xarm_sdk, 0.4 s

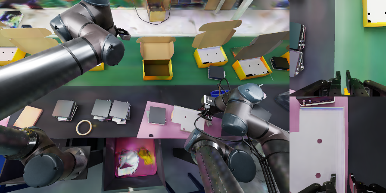R 261 -346 61, 3 15 -99, 97 -26 -1, 28. L 501 143 232, 1 0 -100, 100 0 1, 12. Camera 80 1 750, 38 -2 -92, -2 -100 1
right.set_servo_cartesian([260.7, -346.4, 60.9, -179.6, -9.1, 75.0])
right.set_gripper_position(276)
left.set_servo_cartesian([501.0, 143.3, 231.6, 179.6, 0.0, 90.2])
left.set_gripper_position(121)

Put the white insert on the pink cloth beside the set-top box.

right.set_servo_cartesian([275.0, -362.5, 143.4, -179.7, -9.0, 74.9])
right.set_gripper_position(273)
left.set_servo_cartesian([500.8, 143.5, 231.8, 179.5, 0.0, 90.2])
left.set_gripper_position(119)
